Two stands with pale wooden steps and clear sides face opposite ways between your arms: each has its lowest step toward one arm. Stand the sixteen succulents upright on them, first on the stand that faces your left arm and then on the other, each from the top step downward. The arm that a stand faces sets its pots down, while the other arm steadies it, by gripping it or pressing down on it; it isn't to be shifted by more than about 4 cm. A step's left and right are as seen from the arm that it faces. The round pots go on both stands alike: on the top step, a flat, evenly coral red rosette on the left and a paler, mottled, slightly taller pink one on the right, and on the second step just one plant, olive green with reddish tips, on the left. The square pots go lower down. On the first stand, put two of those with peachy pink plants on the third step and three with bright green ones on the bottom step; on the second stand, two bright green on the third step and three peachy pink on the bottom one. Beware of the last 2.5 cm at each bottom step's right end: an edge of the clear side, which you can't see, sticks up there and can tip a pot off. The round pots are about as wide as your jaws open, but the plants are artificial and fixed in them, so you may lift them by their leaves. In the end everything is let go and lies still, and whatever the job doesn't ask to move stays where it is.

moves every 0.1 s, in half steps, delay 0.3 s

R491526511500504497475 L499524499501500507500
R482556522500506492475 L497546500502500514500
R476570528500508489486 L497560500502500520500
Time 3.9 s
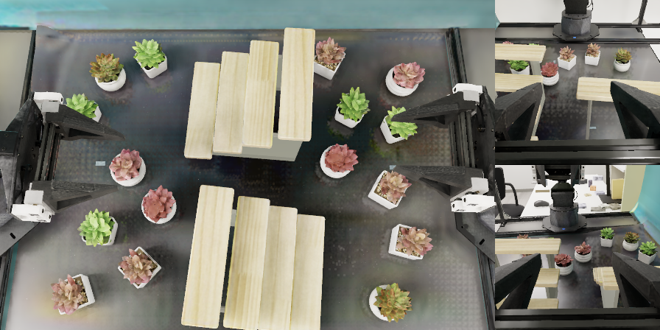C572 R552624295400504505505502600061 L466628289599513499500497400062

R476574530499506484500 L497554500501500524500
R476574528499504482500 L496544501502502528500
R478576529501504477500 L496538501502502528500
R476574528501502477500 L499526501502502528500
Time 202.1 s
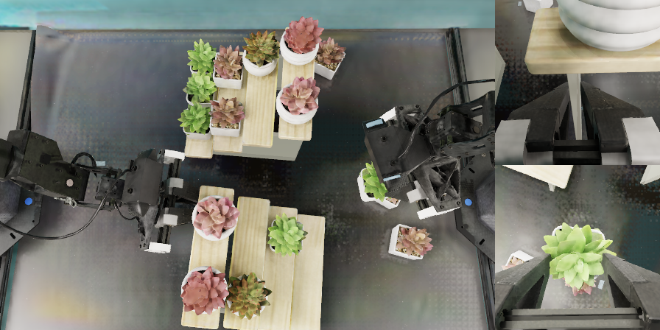C572 R557659292469595491475501597043 L496671282592538492491501400007

R463484455501504501490
R459482451501510501490
R453480435501510501490
R466486452
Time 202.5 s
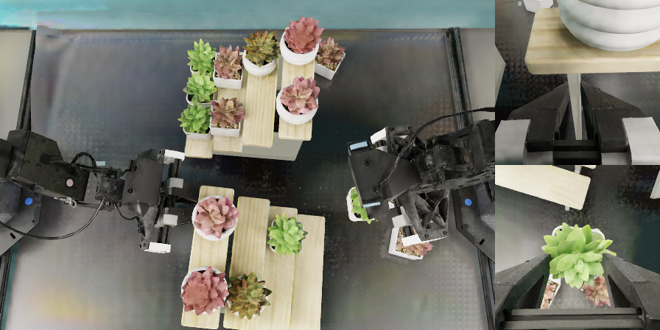C572 R550655283469595493481501598043 L496671282592538492491501400007

R466488455504502502490
R456488453504508502490
R448486436501508501490
R461488449
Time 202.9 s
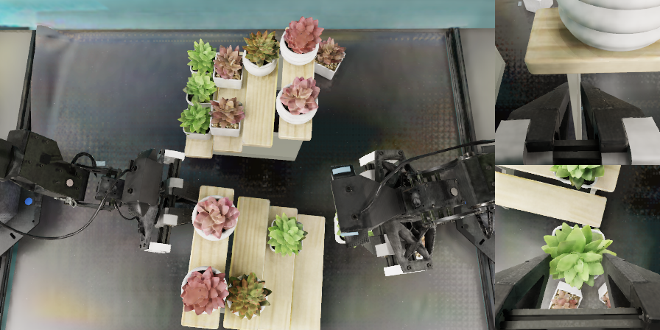C572 R544653274469595495487501599043 L496671282592538492491501400007

R461494452503504503490
R454496448503506503490
R448498436503506503490
R462498453
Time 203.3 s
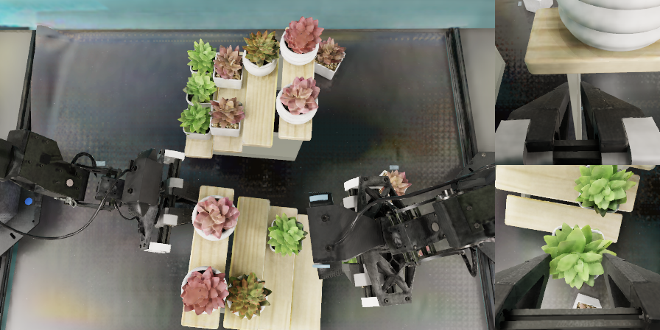C572 R537651265469595497493501600043 L496671282592538492491501400007

R460508460503502503490
R453518462503504503490
R456520462
R464524471
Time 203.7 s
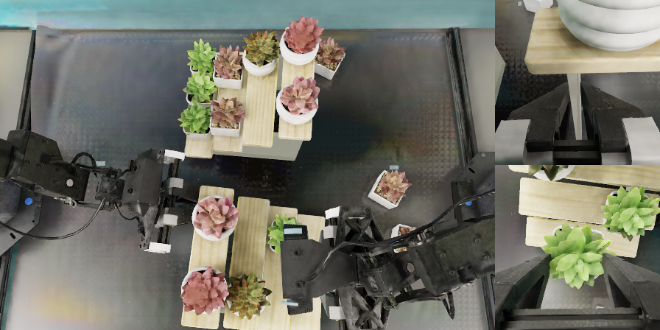C572 R530652256469595499497500600043 L496671282592538492491501400007

R471526483
R476522492
R479518495
R482512495
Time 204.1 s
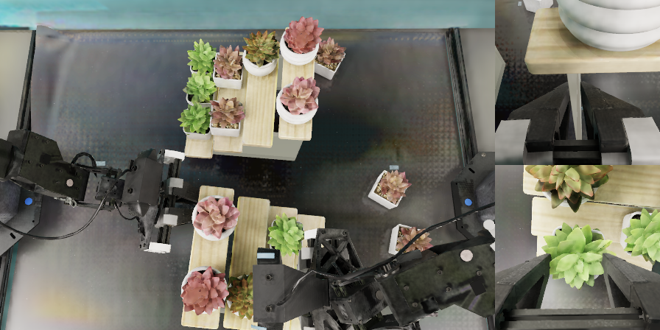C572 R524658251469595500498499600043 L496671282592538492491501400007

R483508497
R483508499
R486506500
R489508502
